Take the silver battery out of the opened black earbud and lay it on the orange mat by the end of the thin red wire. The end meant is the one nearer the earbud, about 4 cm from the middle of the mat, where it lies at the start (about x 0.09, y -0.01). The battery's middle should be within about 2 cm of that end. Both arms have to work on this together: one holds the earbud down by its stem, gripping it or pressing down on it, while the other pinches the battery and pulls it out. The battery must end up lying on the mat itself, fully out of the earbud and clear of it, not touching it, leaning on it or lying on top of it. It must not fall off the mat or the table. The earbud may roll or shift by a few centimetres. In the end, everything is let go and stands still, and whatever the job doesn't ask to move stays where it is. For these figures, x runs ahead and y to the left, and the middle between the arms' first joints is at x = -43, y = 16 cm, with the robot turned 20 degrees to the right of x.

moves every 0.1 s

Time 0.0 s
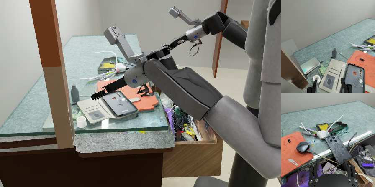C529 R521603534423556531537499593071e638598487 L467603434432556547558503581070e569596356

R496501490494497496460 L509501507498501499460
R492503479488494491460 L517503513496503498460
R487499474486493491460 L523501520496504498460
R490505473486492487460e493469585 L523501520496503499475
R489508465484490484472e483465582 L526502523496503498487
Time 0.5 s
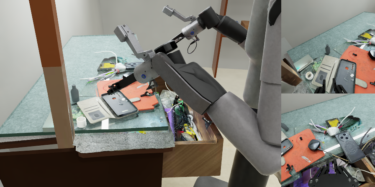C529 R516604524426566514530513594006e635594502 L476605441436562545562507579019e569597359

R488510460482489482488e472466572 L528503524496504498495e496502508
R488511458482489481500e464469557 L529503526496504498500e486498498
R487510458483490481500e459473544 L529504525496504498500
R489507469488492486500e467477533 L519502518497503500500
R487505472490493489500e470480524 L519503518497503500500
